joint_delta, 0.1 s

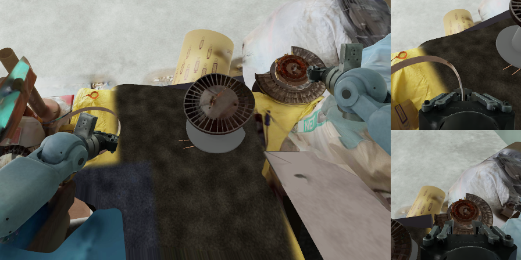R joints -98 -34 66 90 138 -30 34, 672 -421 287, 71 -12 -70, -17 -98 0, 35. L joints 120 48 -75 -91 -114 28 -7, 644 169 112, 51 -28 -81, -53 -85 -4, 6. Camera 110 14 1106, 46 -8 -88, -16 -99 0

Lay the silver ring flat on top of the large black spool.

R500500500500500500500501 L465550494503458516502494
